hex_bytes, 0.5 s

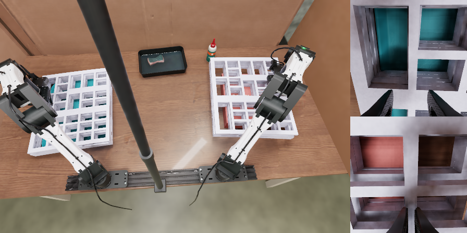R 450 757 531, 4 100 8, 100 -3 -3, 9. L -596 765 472, -2 100 5, 99 1 15, 35. Camera 873, -1 88 47, 100 1 0

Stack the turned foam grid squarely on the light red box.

8018007FD8037EF80EFFF8008008007F8802800A18
